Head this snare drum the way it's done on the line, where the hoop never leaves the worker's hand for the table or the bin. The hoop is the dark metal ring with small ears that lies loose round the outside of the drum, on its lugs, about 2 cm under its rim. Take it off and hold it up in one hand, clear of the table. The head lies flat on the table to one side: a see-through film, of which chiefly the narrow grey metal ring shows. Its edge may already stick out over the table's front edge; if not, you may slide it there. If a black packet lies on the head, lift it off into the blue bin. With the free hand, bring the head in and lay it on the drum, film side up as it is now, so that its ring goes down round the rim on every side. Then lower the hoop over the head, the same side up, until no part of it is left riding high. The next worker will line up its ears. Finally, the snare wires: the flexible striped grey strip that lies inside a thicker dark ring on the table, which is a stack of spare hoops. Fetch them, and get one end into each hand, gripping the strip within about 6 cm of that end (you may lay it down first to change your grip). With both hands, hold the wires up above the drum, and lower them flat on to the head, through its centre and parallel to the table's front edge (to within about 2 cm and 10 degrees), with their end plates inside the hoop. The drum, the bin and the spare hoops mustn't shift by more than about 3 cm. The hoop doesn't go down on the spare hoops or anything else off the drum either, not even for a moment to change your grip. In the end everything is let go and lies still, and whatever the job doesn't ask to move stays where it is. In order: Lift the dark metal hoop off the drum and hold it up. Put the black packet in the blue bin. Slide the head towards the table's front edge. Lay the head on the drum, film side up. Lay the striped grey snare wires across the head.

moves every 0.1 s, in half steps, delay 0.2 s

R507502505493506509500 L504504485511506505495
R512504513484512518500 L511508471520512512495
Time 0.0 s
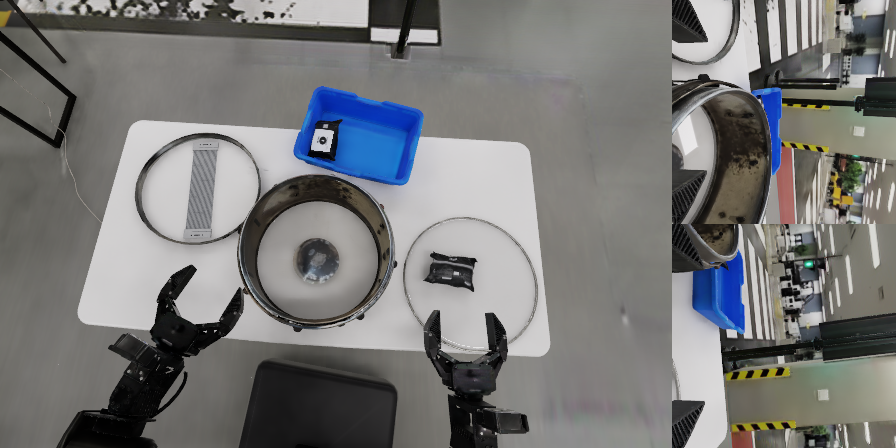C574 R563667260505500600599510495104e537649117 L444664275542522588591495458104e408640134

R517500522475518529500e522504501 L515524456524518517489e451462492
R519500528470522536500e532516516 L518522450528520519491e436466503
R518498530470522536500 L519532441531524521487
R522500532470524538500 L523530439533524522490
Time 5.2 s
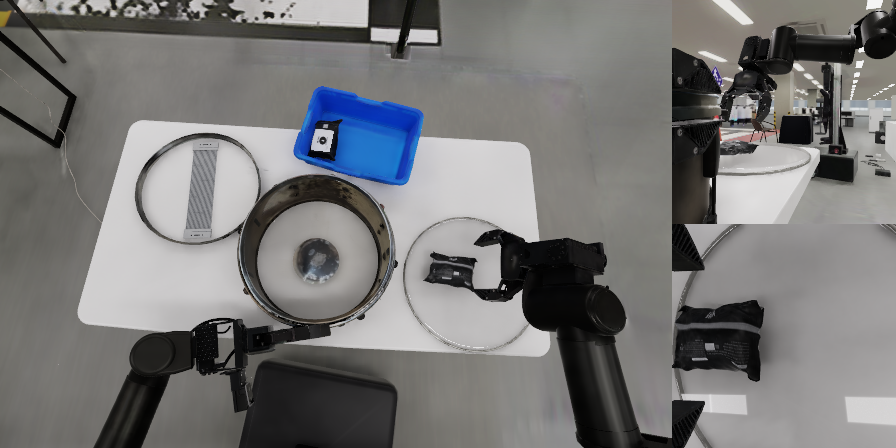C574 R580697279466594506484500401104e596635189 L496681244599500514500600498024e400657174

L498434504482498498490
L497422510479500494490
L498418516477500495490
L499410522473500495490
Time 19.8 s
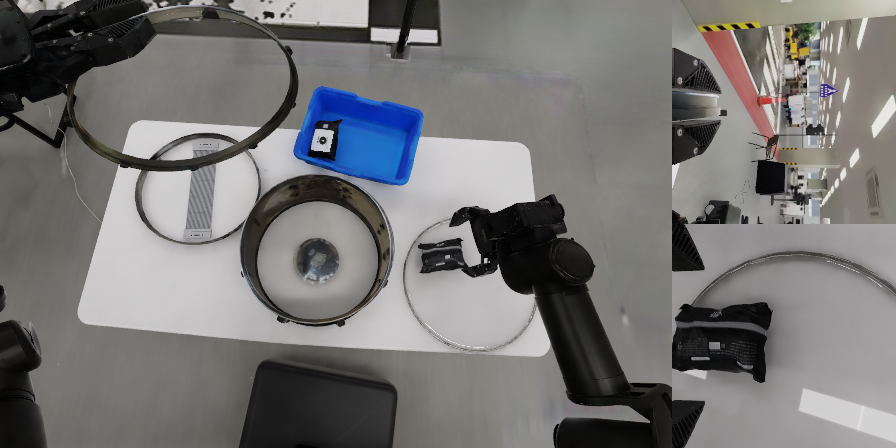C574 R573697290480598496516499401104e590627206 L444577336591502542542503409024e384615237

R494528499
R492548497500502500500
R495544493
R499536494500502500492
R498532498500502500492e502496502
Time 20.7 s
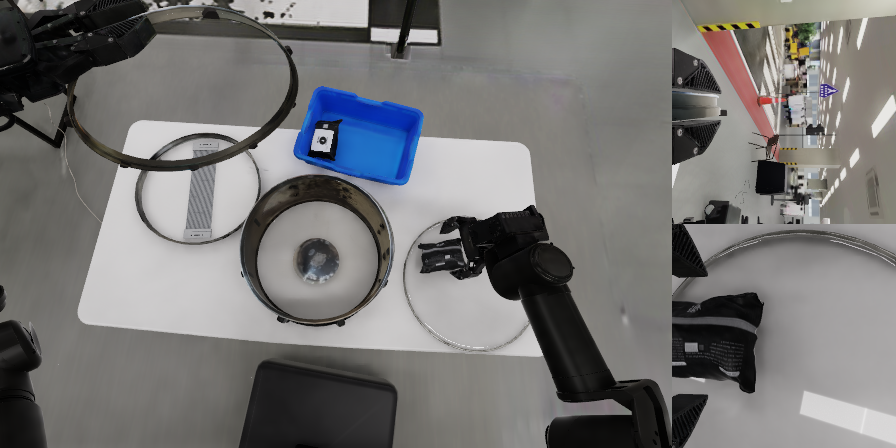C574 R570709290479598497514500401096e589628207 L444577336591502542542503409024e384615237

R502512498500500500492
R500516498500500500492
R500518496500500500494
R500518498
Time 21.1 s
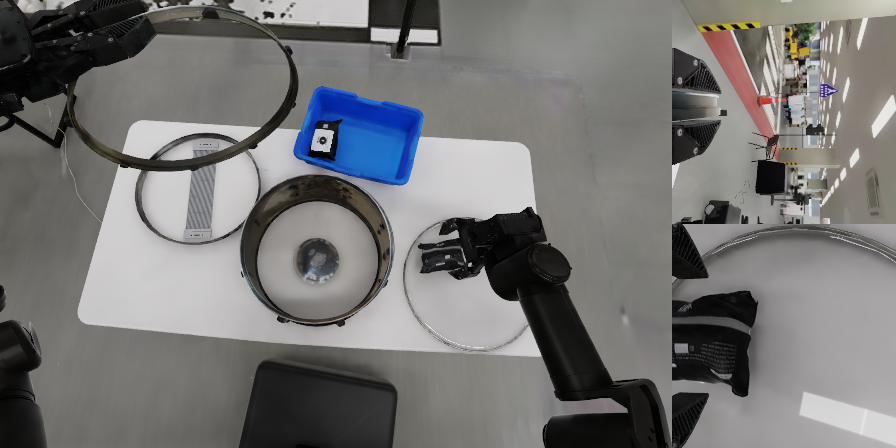C574 R571711290479598497514500401093e588629207 L444577336591502542542503409024e384615237

R502514498
R500508498500500498460
R500502498500500498460
R500502498500500500460
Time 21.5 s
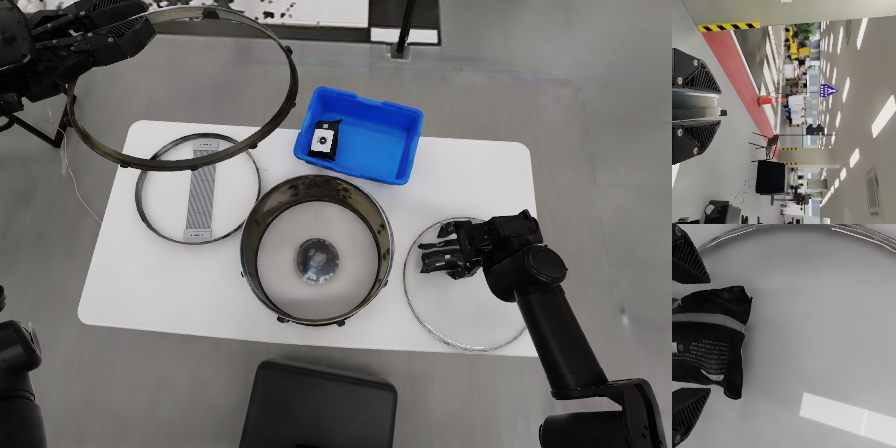C574 R571714290479598497514500401086e587629208 L444577336591502542542503409024e384615237

R502504496498500500460
R502504496498500500460
R502502498500500500460
hold
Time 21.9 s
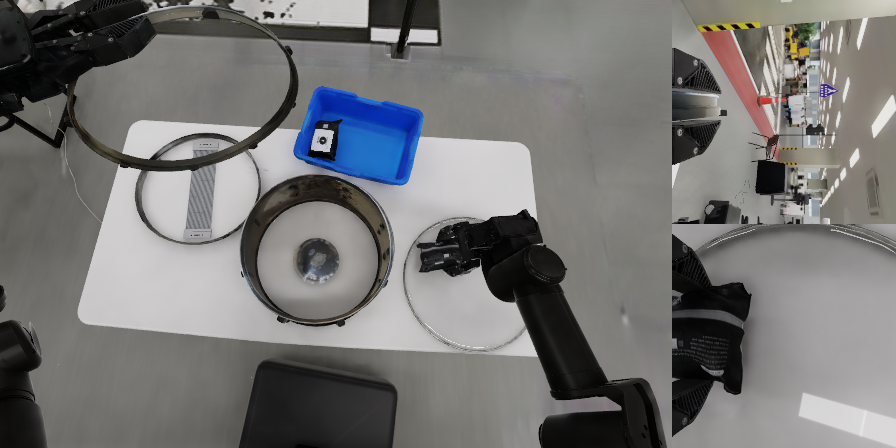C574 R570714290480598497514500401073e587629208 L444577336591502542542503409024e384615237

hold
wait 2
R495470509505494495490
R490440519513486488490
R483418530519482488490
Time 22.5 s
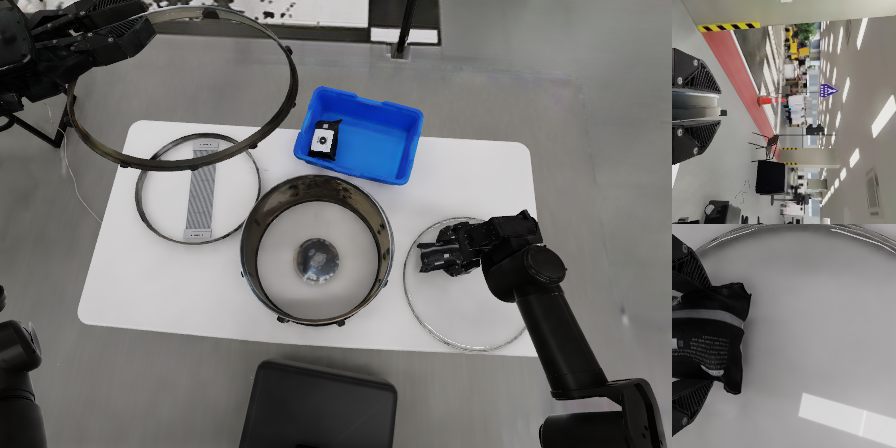C574 R571713290480598498515500401073e588629207 L444577336591502542542503409024e384615237

R482414532521482490490
R486416532519482488490
R484414532519482488490
R482412534521482488490e523460505
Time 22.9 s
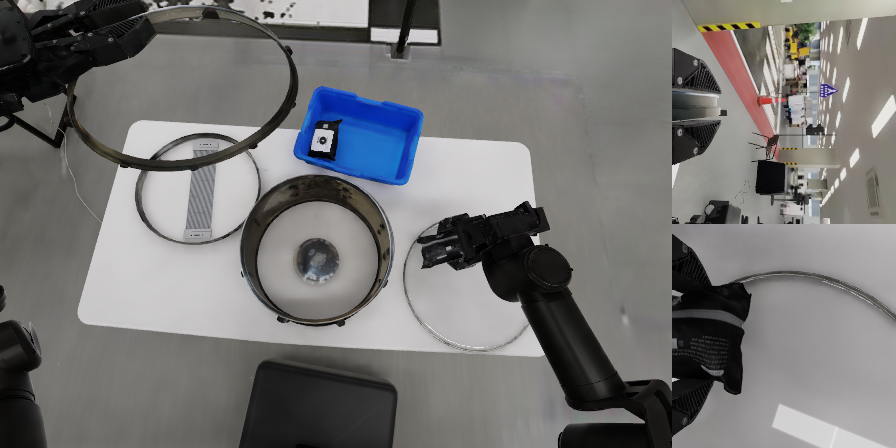C574 R569700294489599506527509404073e592626205 L444577336591502542542503409024e384615237

R485414530521482488490e523456505
R490446521513490492490
R495478511506496497490
R498494504
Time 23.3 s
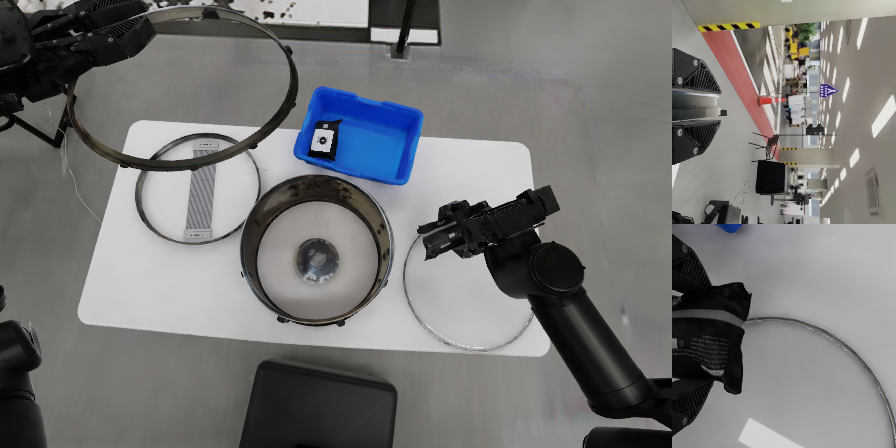C574 R566685299496598517538517409073e596620205 L444577336591502542542503409024e384615237

R498494504
R498492504
R498492504
R498494504
R500496504
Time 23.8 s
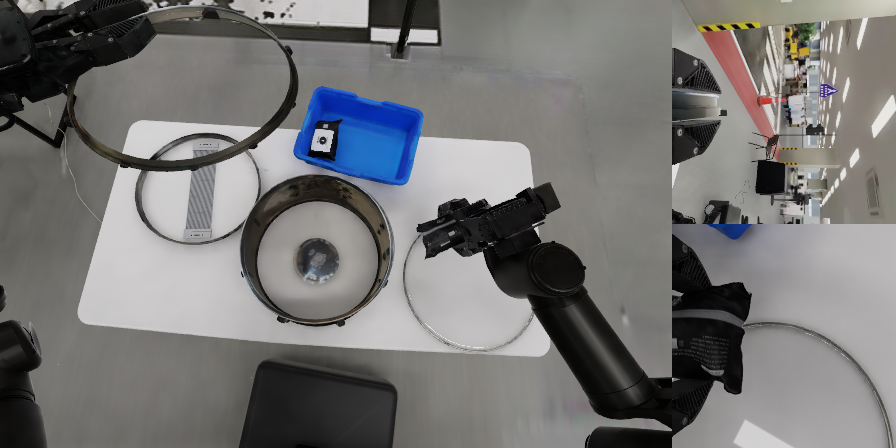C574 R566684299496598518539518410073e596619205 L444577336591502542542503409024e384615237

hold
hold
hold
hold
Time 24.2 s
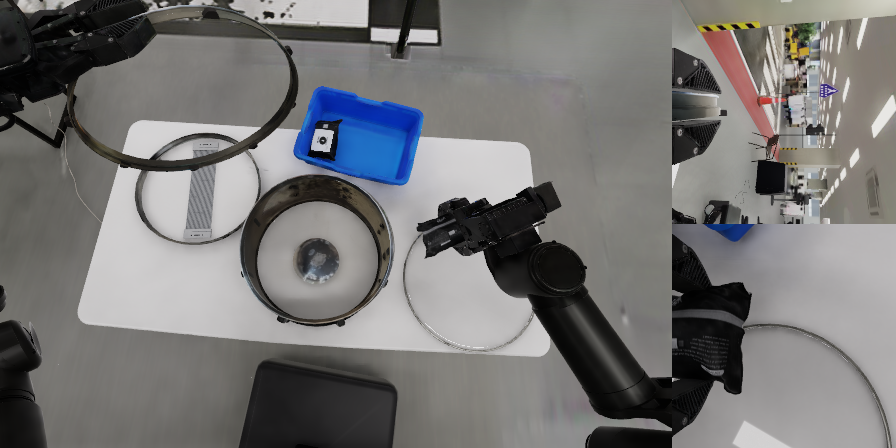C574 R566683299496598518540518410073e596619206 L444577336591502542542503409024e384615237

R490492519507492495490
R480484539517482488490
R463474563528472479490
R454468576535464474490
R447466581537460472490
R453468582537462470490
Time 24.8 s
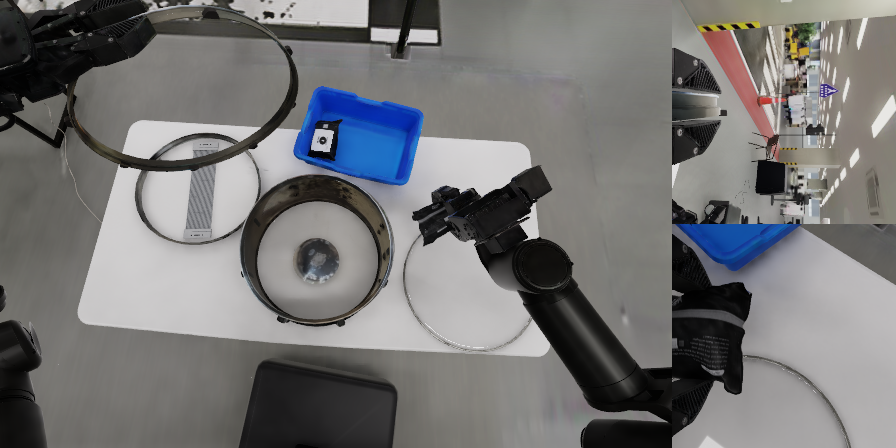C574 R562679310504594534555527421073e594618209 L444577336591502542542503409024e384615237

R449476582537462472490
R451484582535462472490
R453498582535462470490
R454504586537462470490
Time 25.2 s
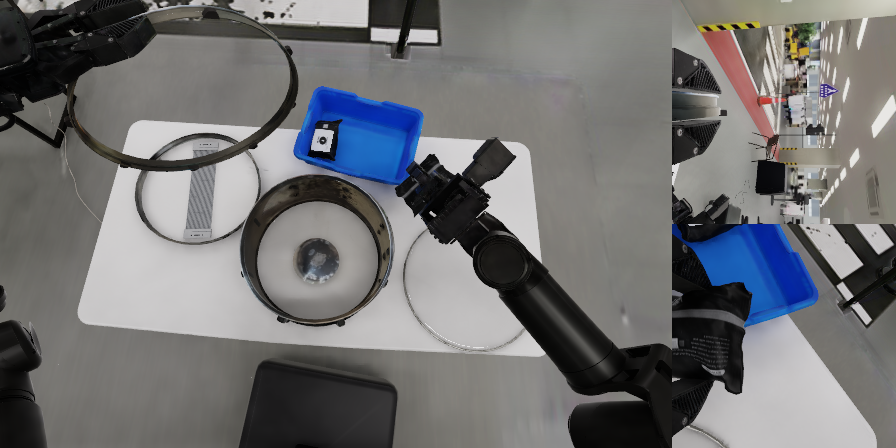C574 R551671329508578562580532449073e589617215 L444577336591502542542503409024e384615237

R455516582535462470490
R459520577533464470490
R473528562529472474490
R481534548524478479490
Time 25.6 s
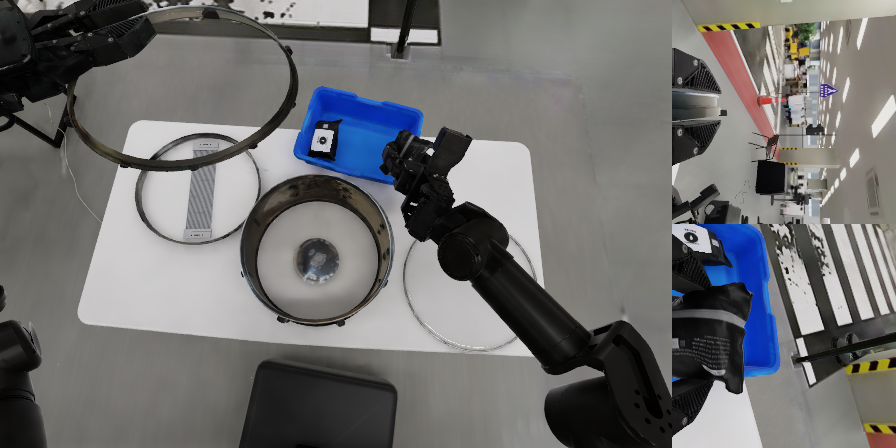C574 R541671347502556582596522483073e581617221 L444577336591502542542503409024e384615237

R492548533511488489490
R495554525
R500558518
R501564512e440534505
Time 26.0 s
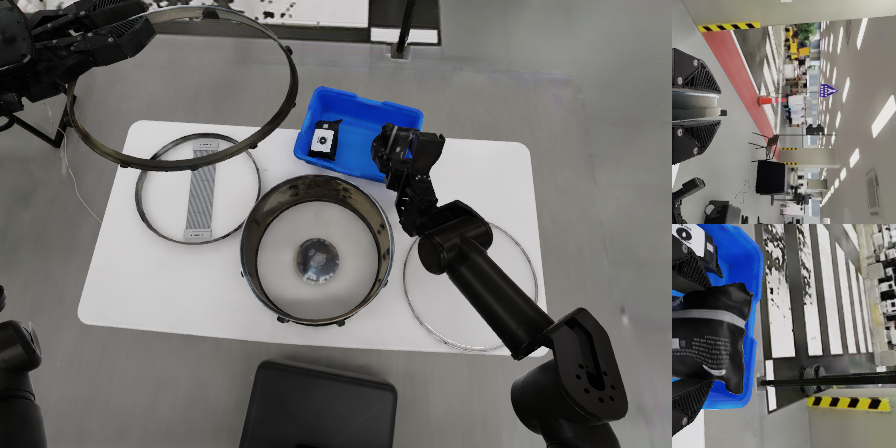C574 R536677357495544589599512499073e571621225 L444577336591502542542503409024e384615237

R507566507
R509564505
R509542505
R508530503
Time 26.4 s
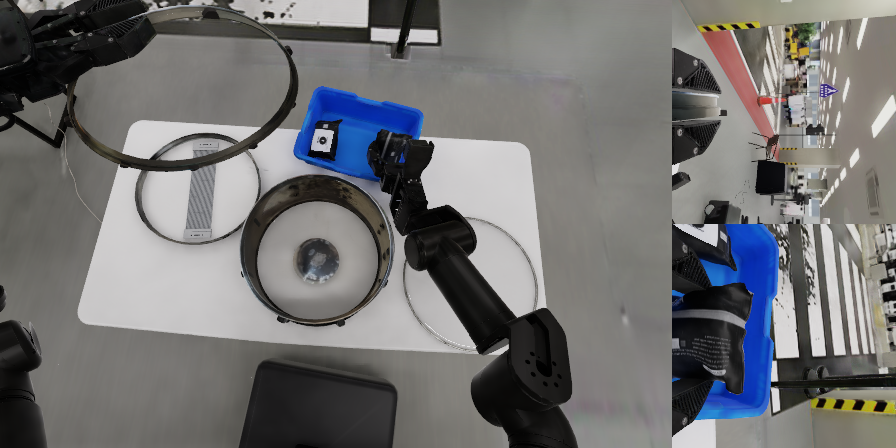C574 R535689359495545589599512499073e560626226 L444577336591502542542503409024e384615237

R506516501
R504508500
hold
hold
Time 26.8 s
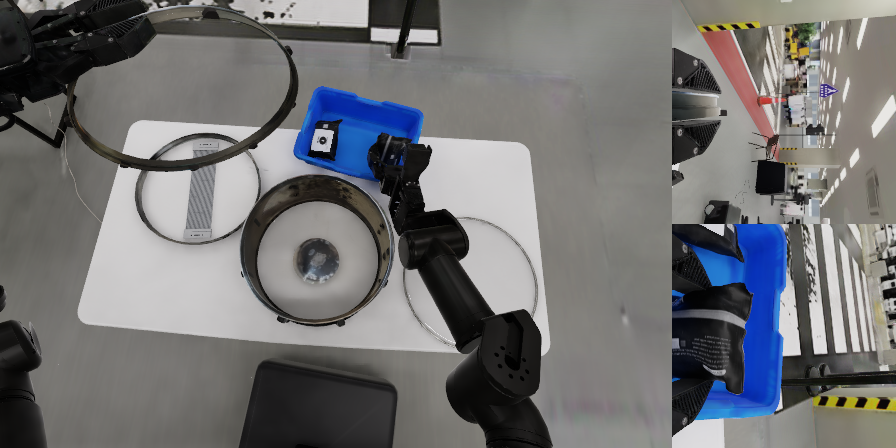C574 R536693360496545589599512498073e552627227 L444577336591502542542503409024e384615237

hold
hold
R500500498500500500514
hold
R502500498500500500510
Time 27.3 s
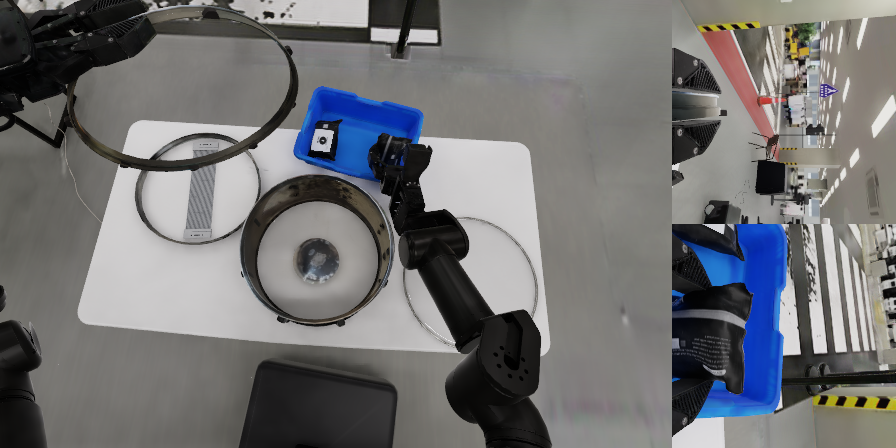C574 R536693360496545589599512498073e552627227 L444577336591502542542503409024e384615237

hold
R502490496
R501480494
R498462486
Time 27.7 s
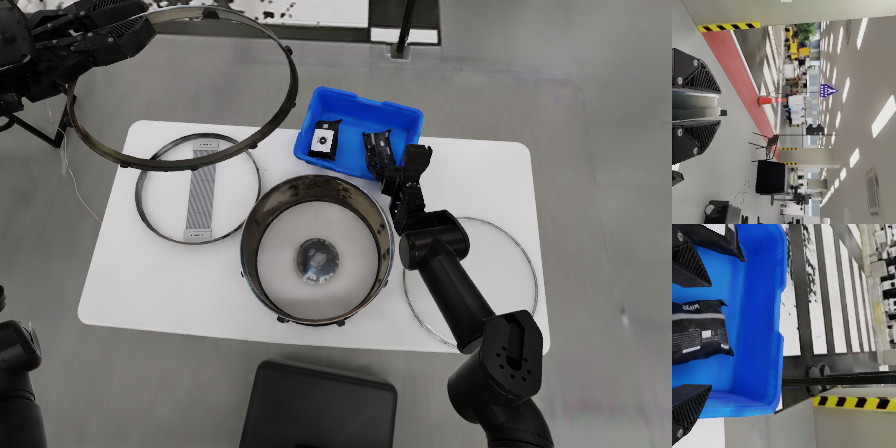C574 R536693360496545589599512498084e554627227 L444577336591502542542503409024e384615237

R494444483
R490442485
R486448487
R491464489
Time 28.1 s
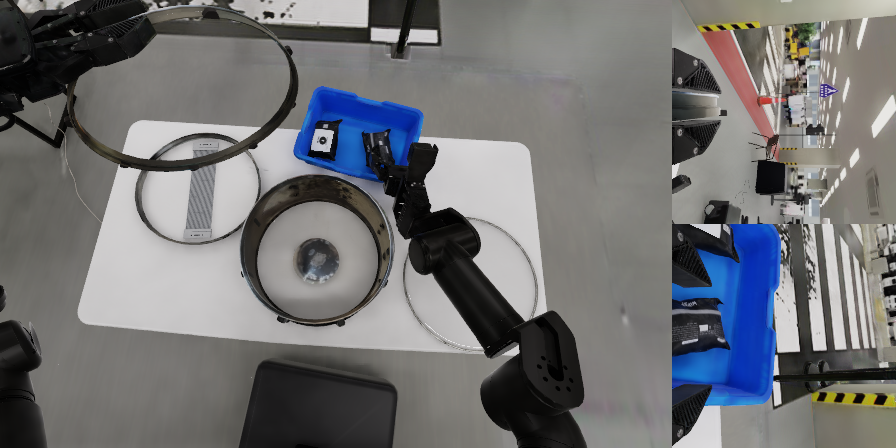C574 R537686357497545589599511498084e565626225 L444577336591502542542503409024e384615237

R497472492
R498484496
R498492500
hold
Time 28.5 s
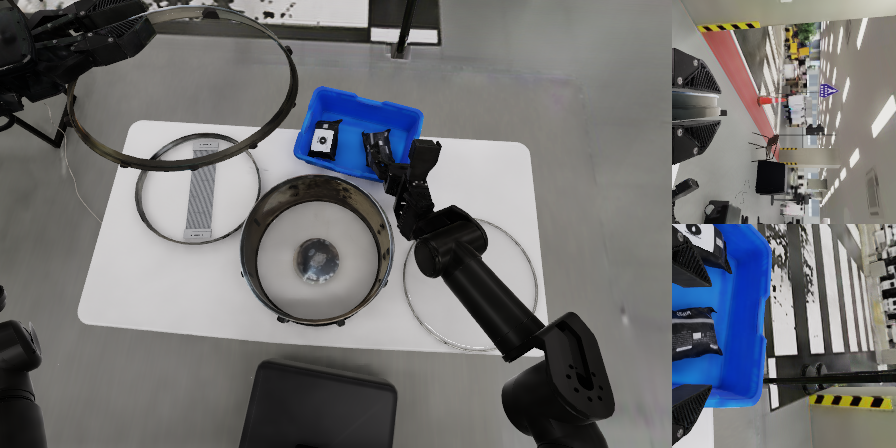C574 R536680355496545589599512498084e571624223 L444577336591502542542503409024e384615237

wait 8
R521502490
R540504479496502498500
R566510464494502497487
R575508455491500495487
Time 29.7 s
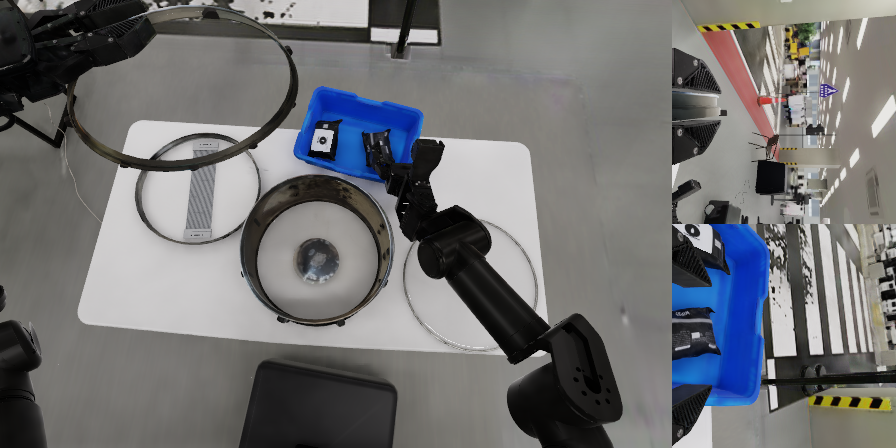C574 R539679354496545589599512498084e574623222 L444577336591502542542503409024e384615237

R589516447491502495478
R589522447491502495484
R584534446489500495489
R581540448489500495495e541506455
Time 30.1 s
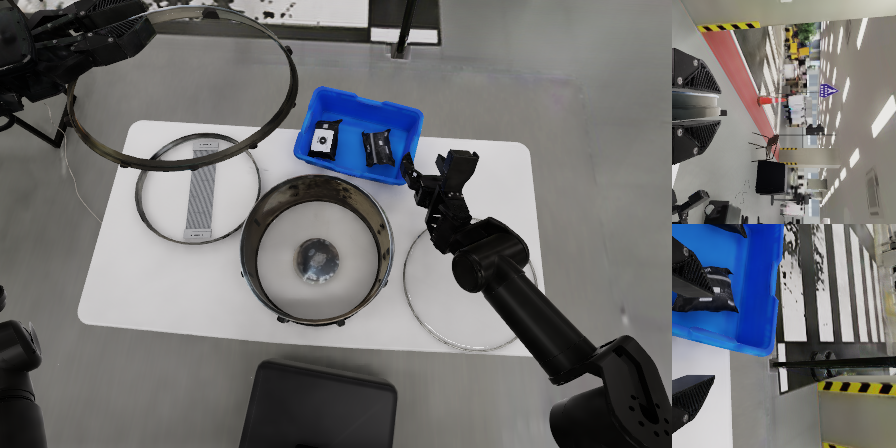C574 R556681345500550587600508496067e586621215 L444577336591502542542503409024e384615237

R581550450489500495500e531512456
R581554450491502495500
R581554454491502495500
R575554455489502495500
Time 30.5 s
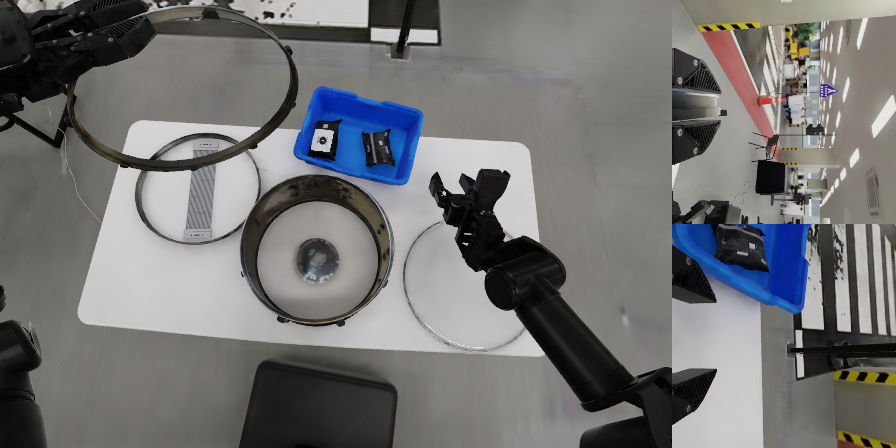C574 R573689335502556583600504495059e595621206 L444577336591502542542503409024e384615237

R564554462491502495500
R555554467493500495500
R532554478
R519552488
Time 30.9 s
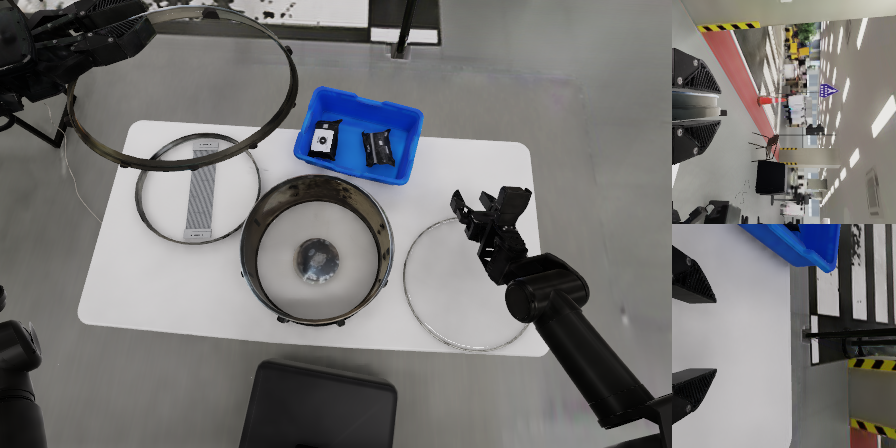C574 R587699327505560580600501493059e598621201 L444577336591502542542503409024e384615237

R501542494
R499530494
R502514498
R500508498
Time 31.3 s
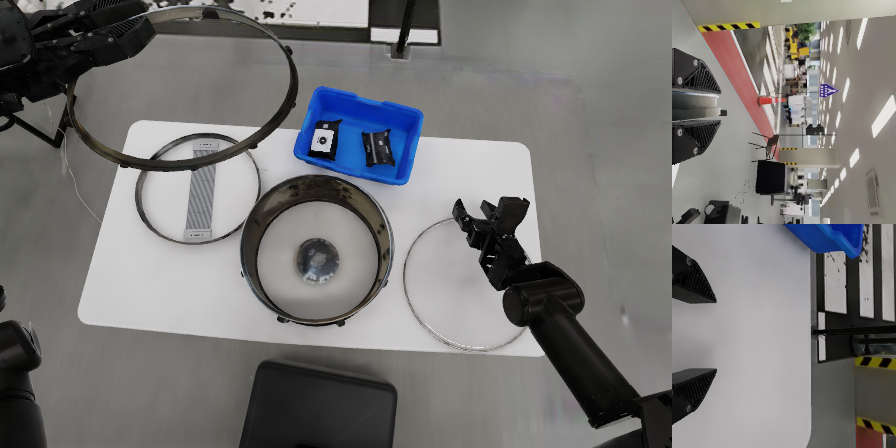C574 R591707325505561579600500493059e596624201 L444577336591502542542503409024e384615237

R498504498
R496504498
R498504498
R498504498
hold
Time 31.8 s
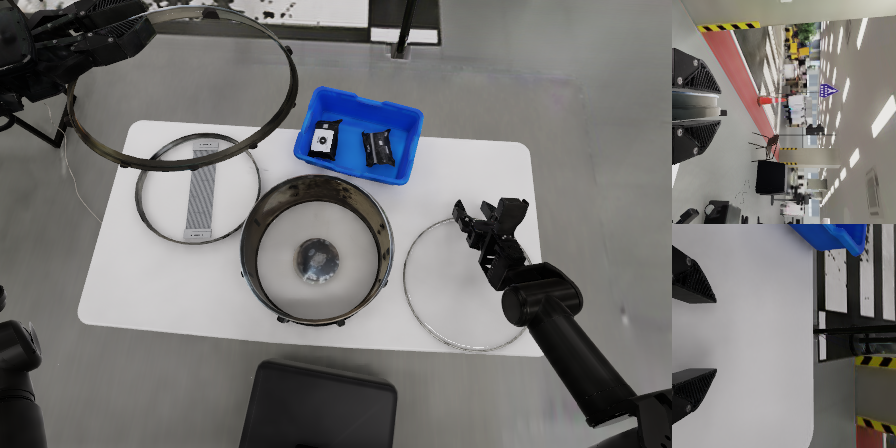C574 R591708325505561579600500493059e596625201 L444577336591502542542503409024e384615237

hold
Re492526485
Re483550472
R502500500500504504500e474560469
R504498500e466562472
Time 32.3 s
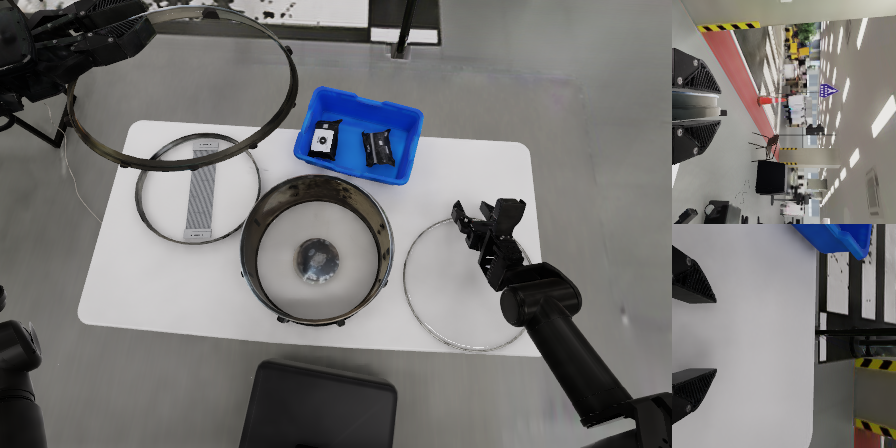C574 R590709325505561579600498495059e595628200 L444577336591502542542503409024e384615237

R505514487e456566471
R507538471490502501500e446574470
R510544467490502499500e432578470
R520544463490504499500e420582471
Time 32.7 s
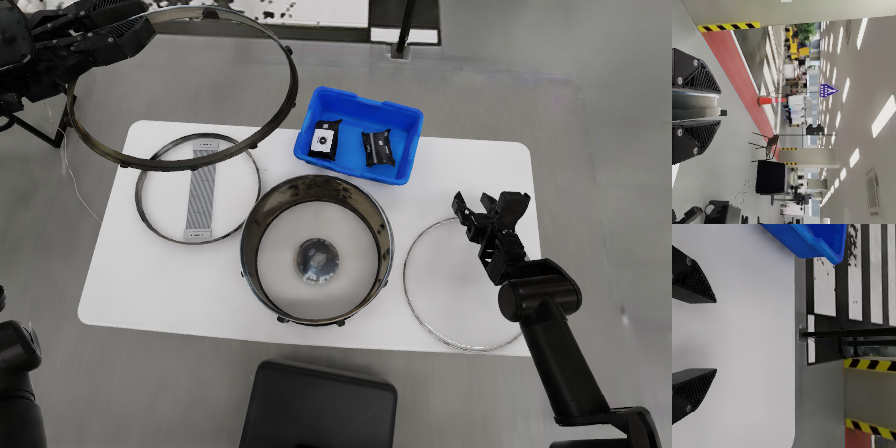C574 R589703329504558582600501495059e590636197 L444577336591502542542503409024e384615237

R531550458488508499500e408584472
R541558451486510500500e397582478
R550564446484512500500e387578481
R559572437482516500500e380572486
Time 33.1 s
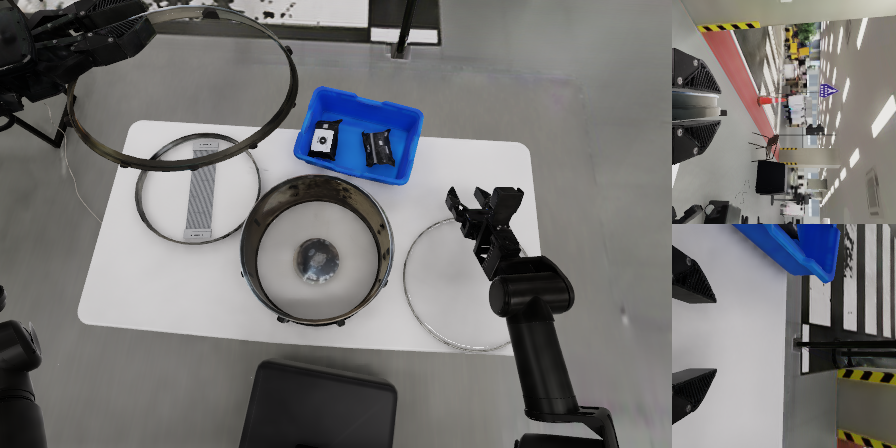C574 R584700332500555583600500499059e582643197 L444577336591502542542503409024e384615237

R566580430480518500500e374564491
R570590423478520503500e371554495
R571600415476520503500e427540480
R572608409474520505500e428534484
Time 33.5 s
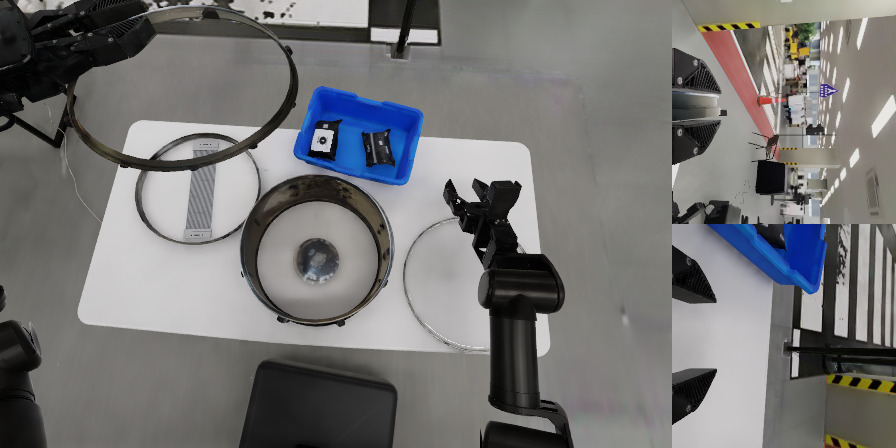C574 R582695336499552585600498502059e570649199 L444577336591502542542503409024e384615237

R568606412474520505500e480524470
R561602418476520505500e477520476
R567604416474516499500e500518468
R551602418476518505500e475520477
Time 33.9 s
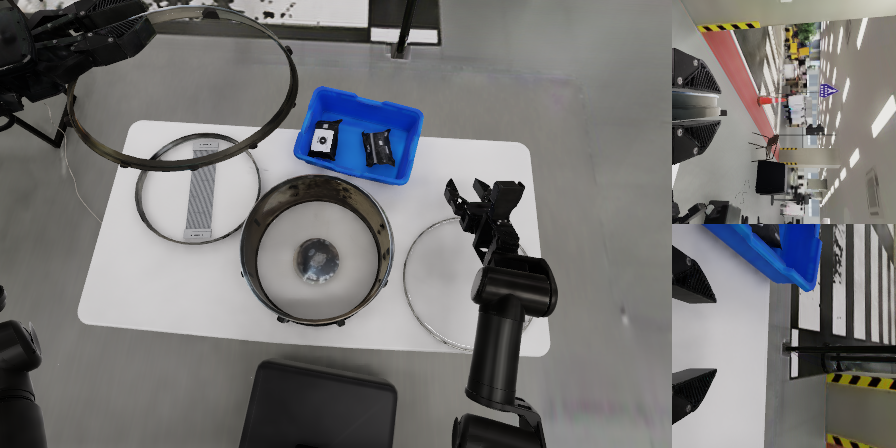C574 R583696335500553585600500500059e562652200 L444577336591502542542503409024e384615237

R568604413476516499500e500518468
R547574438482514504500e480516482
R549544458487510495500e510504485
R516520482496506500500e486506498
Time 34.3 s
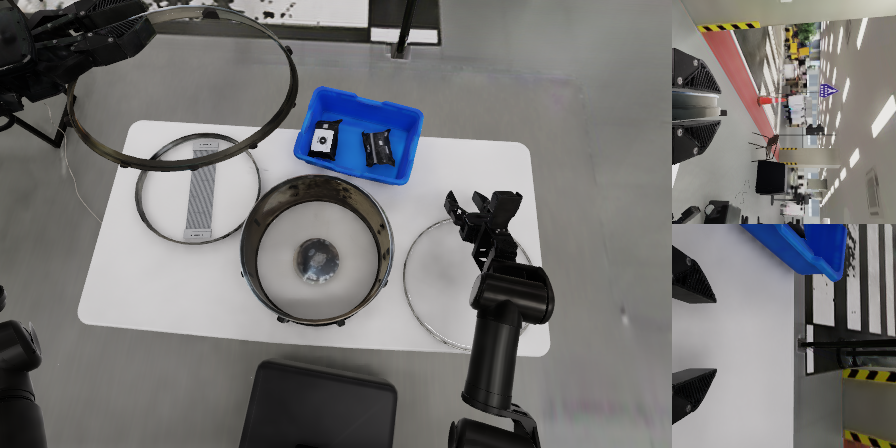C574 R587705329502559581600501497059e561653198 L444577336591502542542503409024e384615237

R522516481495502495500e511502491
R501508494e486502502
R515508490495500495500e511498495
R494502501e488502503
